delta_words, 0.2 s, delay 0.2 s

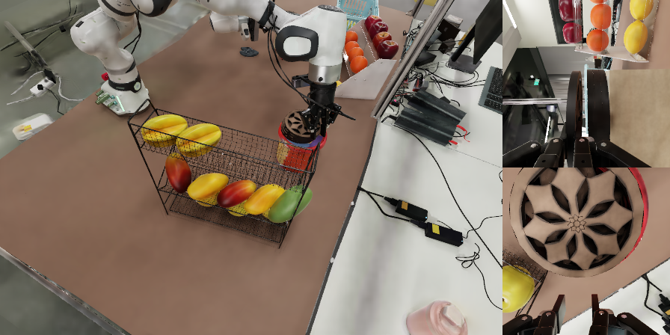R 259 638 598, 12 94 -31, 93 0 36, 32. L 188 676 1421, 96 -1 27, 1 100 1, 10. Camera 871, 5 81 58, 100 -6 0

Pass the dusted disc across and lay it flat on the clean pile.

R right 6 down 7 near 11 tipaway 0 open 1 L down 6 near 1 tipnear 1 close 10
